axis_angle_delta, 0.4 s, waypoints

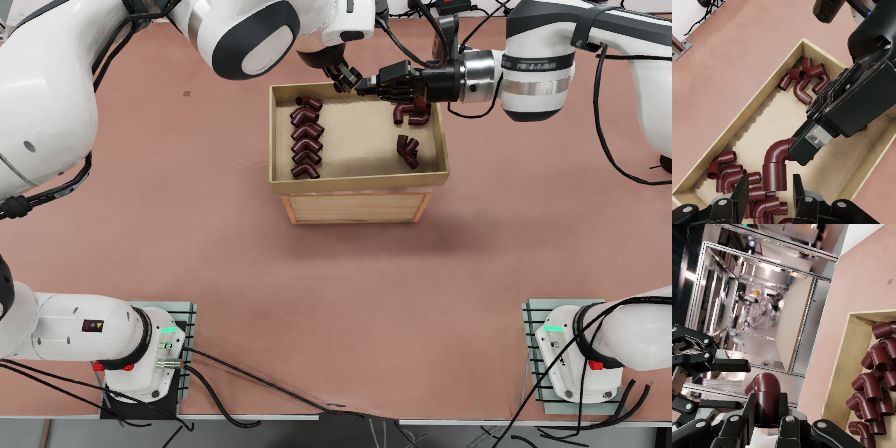R 427 -5 413, 2 99 -12, 24 -12 -96, 22. L 423 41 445, 24 -19 -95, -74 -67 -5, 40. Camera -55 34 1047, 32 2 -95, -1 -100 -2

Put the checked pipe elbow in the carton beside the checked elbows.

right position: 0.0 0.3 -0.2; rotation: -0.63 0.67 0.39 2.3; gripper: 0.0
left position: -0.4 0.4 0.0; rotation: 0.45 -0.88 0.12 0.9; gripper: 4.0
